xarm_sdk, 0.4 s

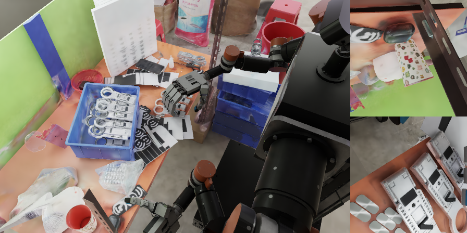R 445 -115 25, -4 15 -99, -89 -45 -3, 89, tips -100 -50 144, -131 -157 145, -103 -174 142, -74 -188 139. L 386 485 148, 94 2 -33, -13 95 -30, 144, tips -105 35 147, -157 204 127, -127 222 126, -95 234 127. Camera 128 617 1039, 28 -53 -80, -88 -47 0
right.set_servo_cartesian([445.0, -115.3, 25.3, -178.5, 8.7, -63.3])
right.set_gripper_position(531)
right.move_thumb(-99.9, -49.9, 144.4)
right.move_index(-130.9, -156.6, 144.5)
right.move_middle(-103.3, -174.0, 142.0)
right.move_ring(-73.6, -187.8, 139.2)
left.set_servo_cartesian([385.8, 485.3, 148.1, -138.2, 63.4, -133.6])
left.set_gripper_position(847)
left.move_thumb(-104.6, 35.3, 147.1)
left.move_index(-156.8, 204.5, 127.2)
left.move_middle(-127.0, 221.8, 126.3)
left.move_ring(-94.5, 234.4, 126.7)

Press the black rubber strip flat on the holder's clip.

right.set_servo_cartesian([446.3, -111.7, 37.3, -178.5, 8.5, -63.2])
right.set_gripper_position(543)
right.move_thumb(-99.8, -50.6, 144.1)
right.move_index(-130.8, -156.5, 144.5)
right.move_middle(-103.3, -173.9, 142.0)
right.move_ring(-73.4, -187.6, 139.2)
left.move_thumb(-104.5, 35.5, 147.1)
left.move_index(-157.1, 204.9, 126.9)
